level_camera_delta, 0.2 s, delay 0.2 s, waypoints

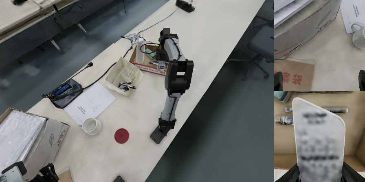R 186 701 582, 8 97 25, 98 -3 -21, 47. L -342 536 -74, -36 81 46, 78 0 62, 91. Camera 830, 1 90 44, 100 -1 0

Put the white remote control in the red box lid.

R521513565503498502457 L500500500500500500501
